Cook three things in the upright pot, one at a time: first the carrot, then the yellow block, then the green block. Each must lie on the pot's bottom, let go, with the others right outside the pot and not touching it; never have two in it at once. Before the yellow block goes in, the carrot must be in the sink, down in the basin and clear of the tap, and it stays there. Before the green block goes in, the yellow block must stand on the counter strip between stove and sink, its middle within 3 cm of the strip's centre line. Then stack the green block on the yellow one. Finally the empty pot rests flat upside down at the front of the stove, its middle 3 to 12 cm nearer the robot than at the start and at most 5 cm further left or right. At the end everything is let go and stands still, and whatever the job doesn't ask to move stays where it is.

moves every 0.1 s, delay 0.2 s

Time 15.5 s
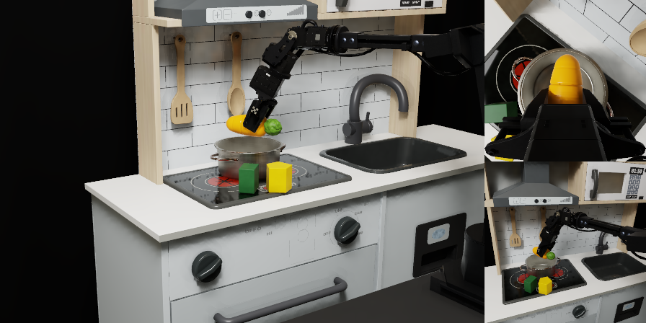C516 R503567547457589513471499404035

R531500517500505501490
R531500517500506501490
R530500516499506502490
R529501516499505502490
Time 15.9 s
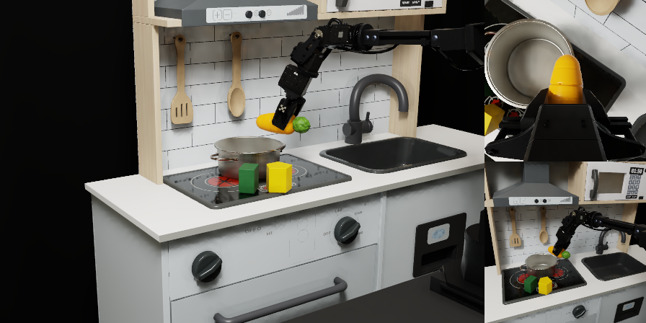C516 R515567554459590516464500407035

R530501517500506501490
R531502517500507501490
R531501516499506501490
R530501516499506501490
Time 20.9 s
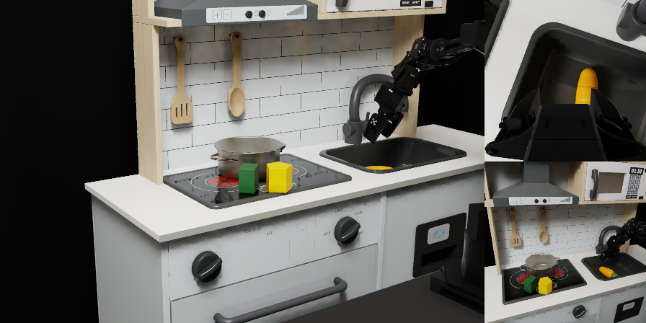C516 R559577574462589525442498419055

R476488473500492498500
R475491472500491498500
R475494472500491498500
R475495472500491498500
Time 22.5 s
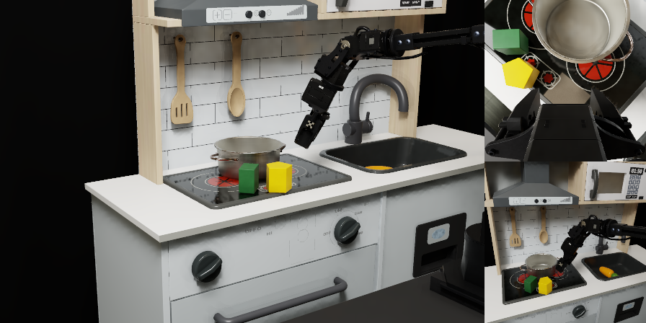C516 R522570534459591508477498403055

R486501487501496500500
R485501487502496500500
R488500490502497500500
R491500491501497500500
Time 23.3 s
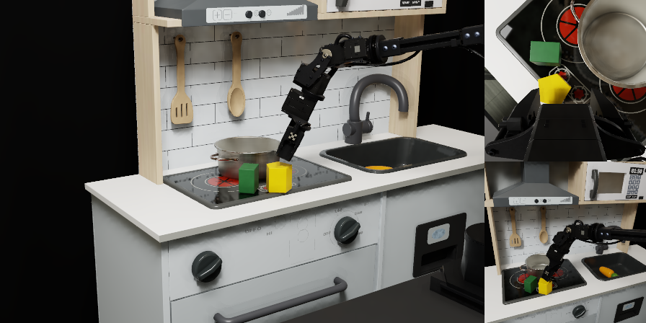C516 R514573524459591504485498401055

R493500494
R495499495501498500500
R496498498
R498497499
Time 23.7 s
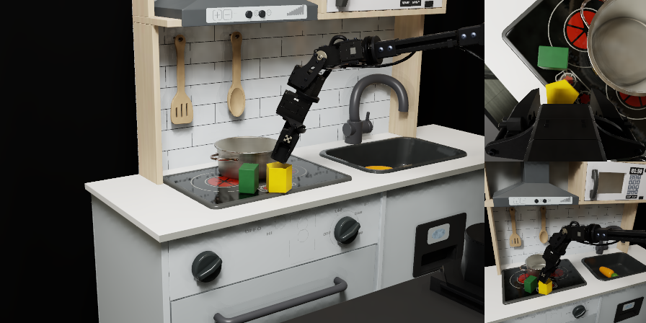C516 R512573522460592503487498401055

R497498499
R498498499
R498498500
hold
hold
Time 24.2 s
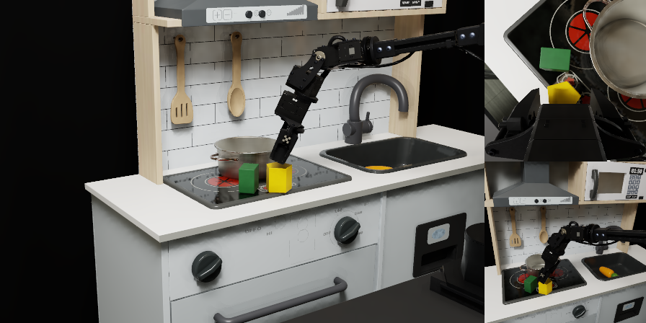C516 R511573522460592503488498401055

hold
hold
R500507500
R500514499
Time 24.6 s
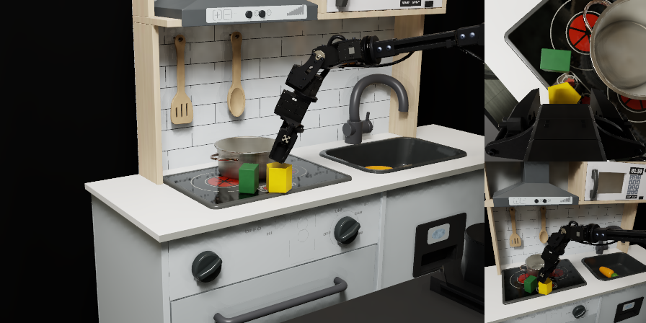C516 R511573522460591503488499401055

R501520498
R503525497
R502522497
R502520497
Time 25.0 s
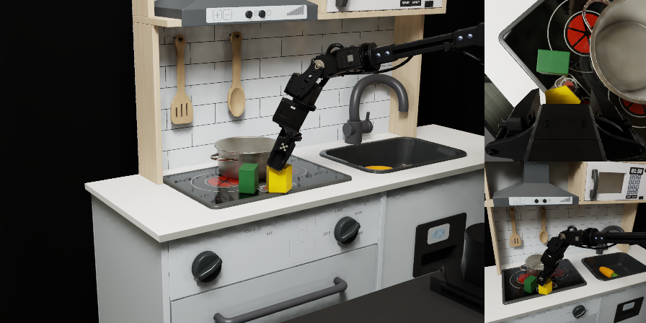C516 R510578523458591505488500401055

R502512498499500499460
R502507497499500499460
R501503498499500500460
R501503498499500499461
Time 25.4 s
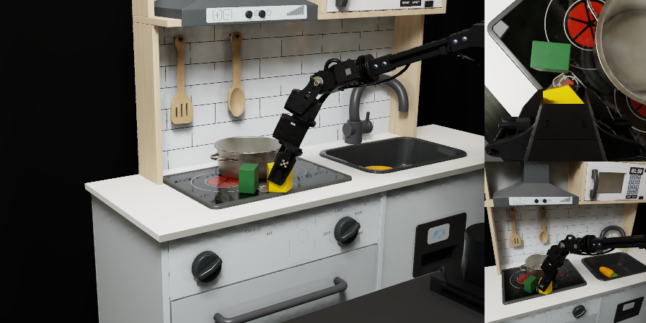C516 R511583522459591506488501401041

R502502498499500499461
R502503498499500499461
R502490498
R502477499
R501470500
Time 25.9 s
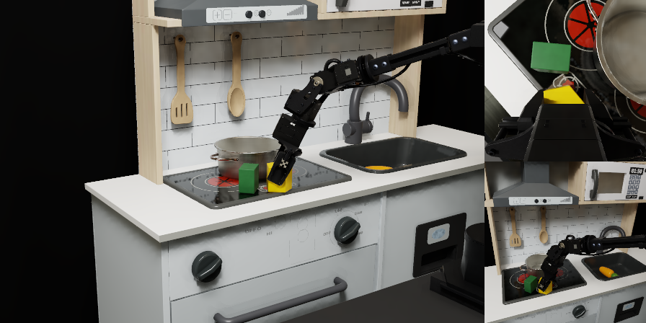C516 R511583522459591506488501401040

R499468502
R500479501
R500490502
R500495501
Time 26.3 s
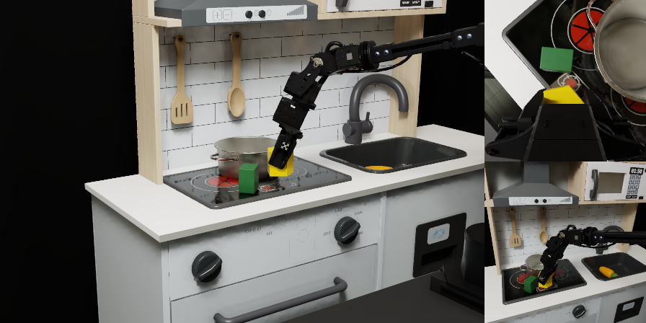C516 R511575522460592503489499401040

R500495501
R501495502
R500495501
R500496501
R500497500
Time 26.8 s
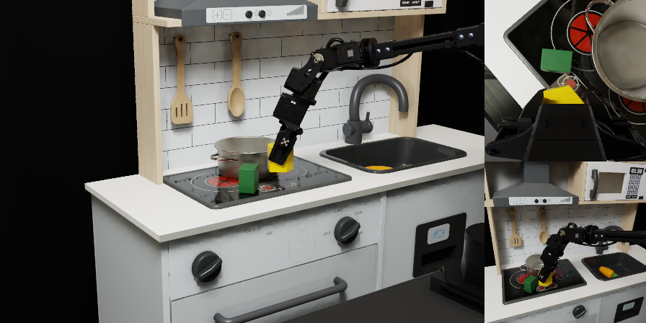C516 R511574522460591504489500401040

hold
hold
hold
hold
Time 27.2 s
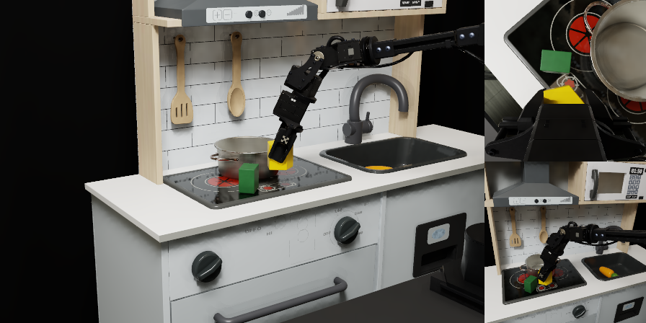C516 R511573522459591505489500401040

R498495505500505500490
R496490508499509500490
R493487514500513501490
R492487518500517500490
R489491523500518499490
R488494527500518499490
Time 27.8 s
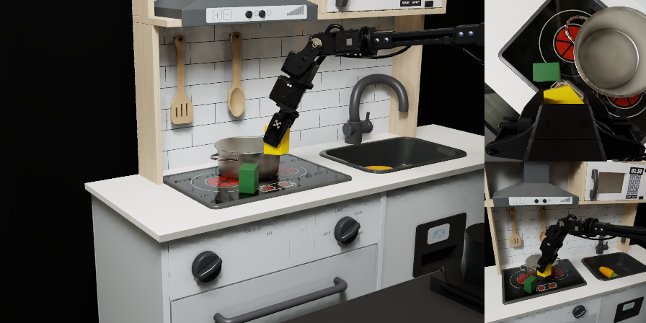C516 R508566527459590513470500405040

R489500528499519499490
R491504530499519499490
R490509530499518499490
R490513531499518499490
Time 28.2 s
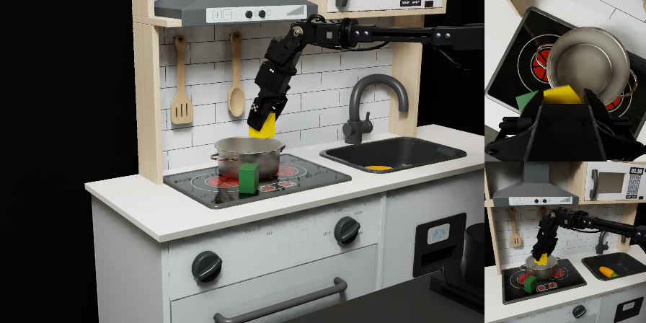C516 R503563536464590523446499416040

R493523524499513498490
R495531516499509498490
R498534509499505498490
R500534505
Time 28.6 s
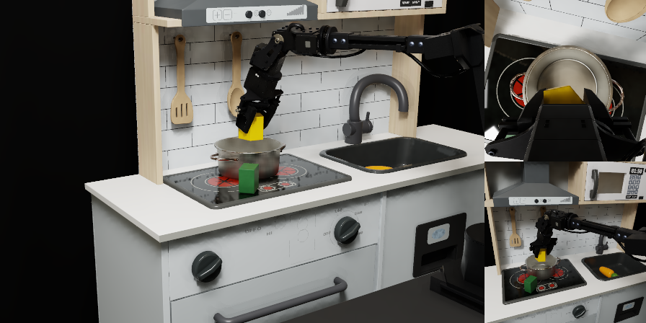C516 R500568545470591528431499428040

R502533502
R502529503
R502519503500501499517
R502509503500501500517
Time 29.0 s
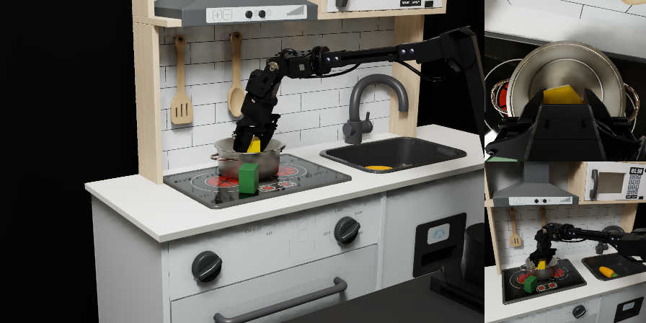C516 R499578546471591529429500429040

R502505503500500500514
R502505502
R502505502
R502505502
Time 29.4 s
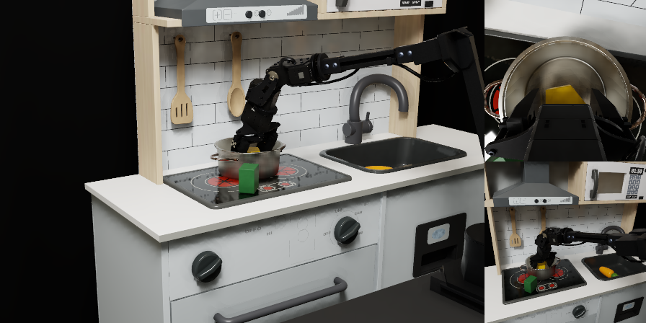C516 R499581546471591529429500430055

R502503501
R500491499
R499479497
R498473497
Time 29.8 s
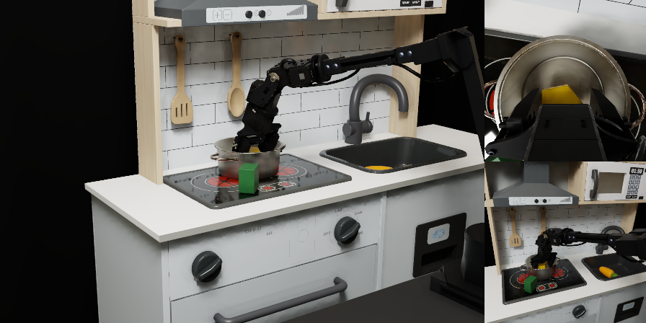C516 R500582546471591529429500430055

R498474497
R498482497
R498492497
R499497498
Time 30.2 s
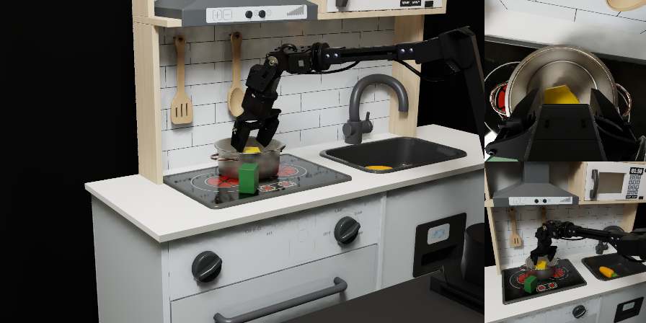C516 R500574547472591530428500431055

R499498498
R499497497
R500497498
R499498498
R499498498
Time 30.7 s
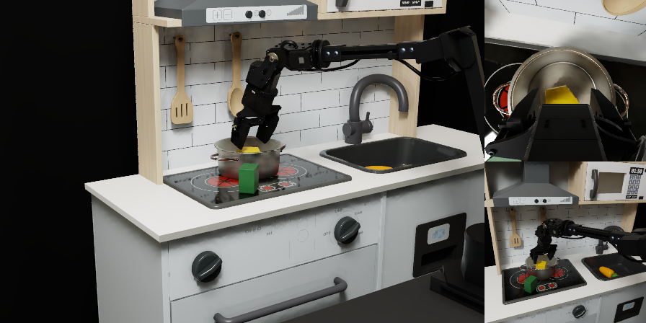C516 R500574547472591530428501431055

R500499499
hold
hold
hold
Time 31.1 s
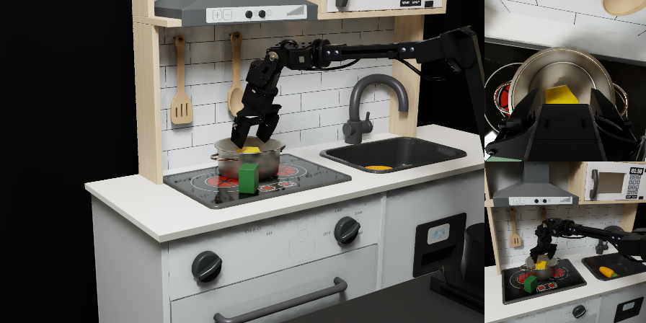C516 R500573547472591530428501431055

R500507498
R500516497
R501522498
R500524500
R501524501
R501521501
R501515501499501499460
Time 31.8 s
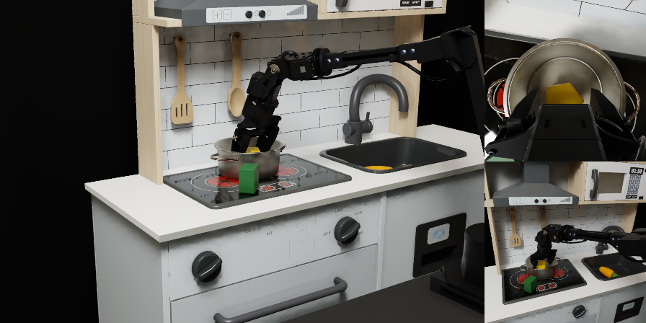C516 R500579546471591529429500430055

R502508501500501499460
R502505501500502500460
R501505501500501500461
R502504501500501499461
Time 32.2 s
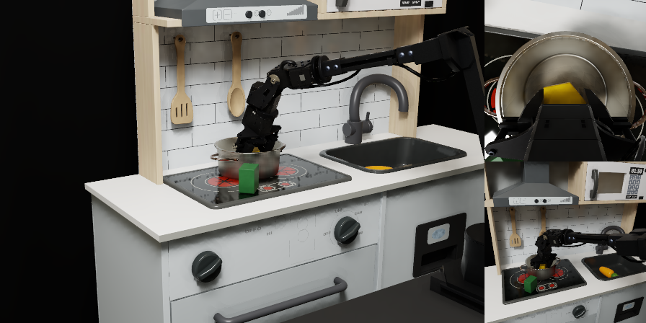C516 R500582545471591529429500430039

R502505501500500499461
R501494501
R501484500
R501469501
R499459501
R498462501
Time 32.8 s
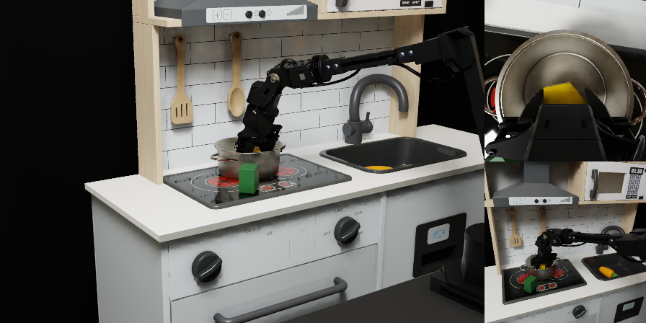C516 R500581545473592528428500431039

R498469501
R499483500
R499491499
R499495499
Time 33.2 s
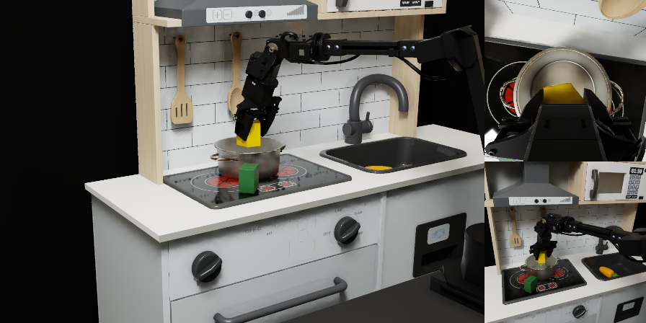C516 R500569546473591530428501431039

R500496499
R500496499
R500495499
R500496499
R500497500
hold
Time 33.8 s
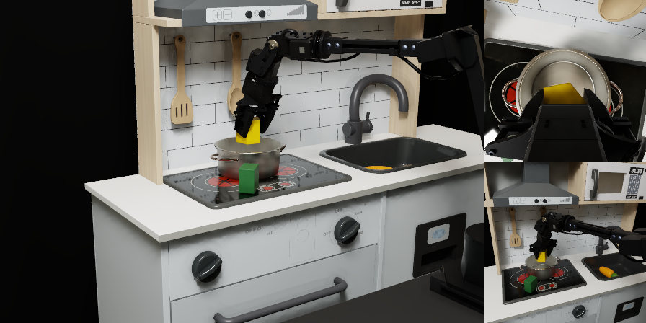C516 R500569546473592530428501431039

hold
hold
R510497504500502500490
R520495507
R528494509500503500490
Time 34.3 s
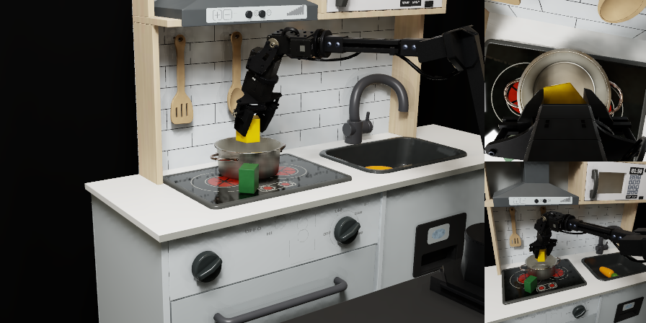C516 R500567546472591530428500430039

R533496514500505500490
R533496514500505500490
R533498513500505500490
R533499512500505500490
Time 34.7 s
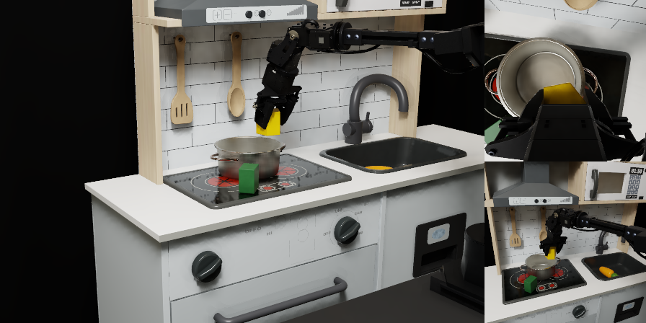C516 R512565549474592530426501433039

R533500513501505500490
R532503513501505501490
R532507512500505501490
R531512512500505501490
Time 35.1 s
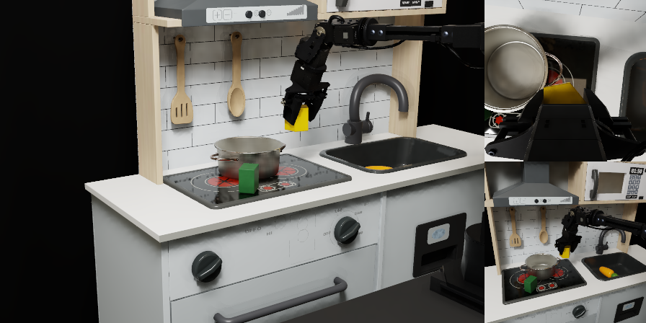C516 R523565553476592531423501436039

R529517511500505500490
R526522510500505500490
R521524507500504500490
R514516504500503500490
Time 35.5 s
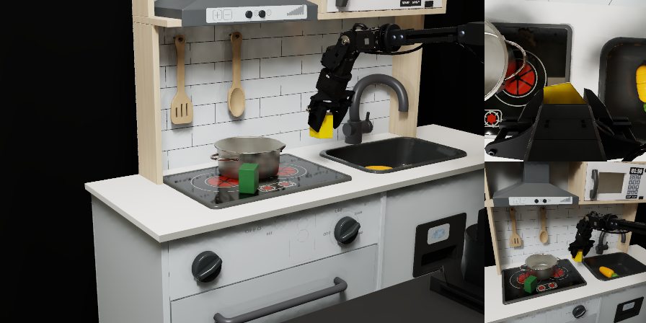C516 R534570557477592532420500440039

R509515504
R506517503
R507517502500502500490
R505514502
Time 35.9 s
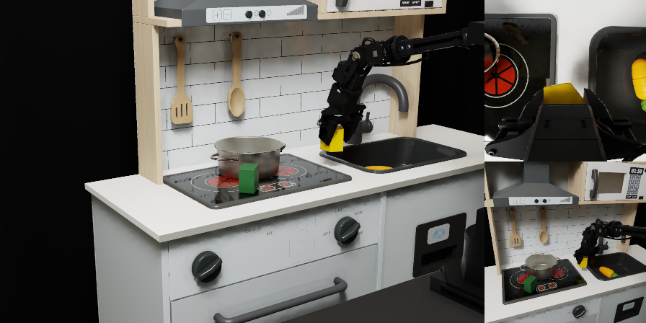C516 R539577559477592533418500442039

R503513502
R503512502
R503511501
R502511501
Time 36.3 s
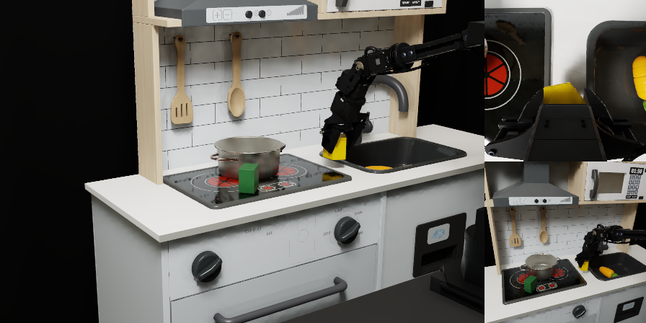C516 R539580559476591534418500443039

R502512501
R503511501
R503509501499501499517
R502505501500501499517
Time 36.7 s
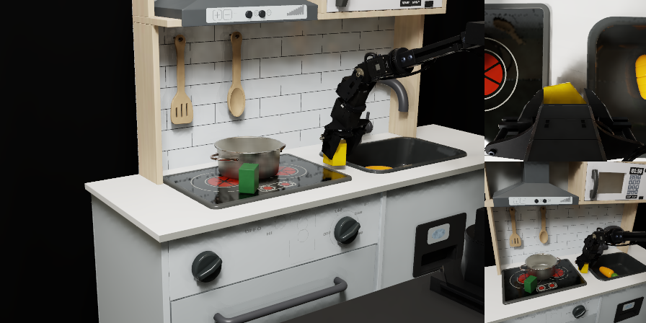C516 R540582559476591534418500443039

R502505501499501500515
R502504501
R502504501
R502504501
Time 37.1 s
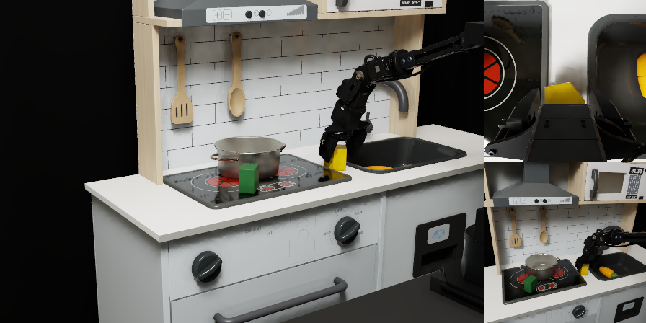C516 R540583559476591534418500443055

R501504500
R501503500
hold
hold
